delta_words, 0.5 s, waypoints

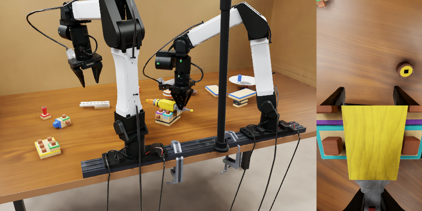R 90 441 997, 2 100 -1, 54 0 84, 16. L -246 322 948, 8 99 10, 83 -12 55, 48. Camera 517, 0 40 92, 100 1 0

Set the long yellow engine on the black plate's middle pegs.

R right 3 down 7 near 2 ccw 1 tipright 1 close 16 L right 1 tipaway 0 open 1
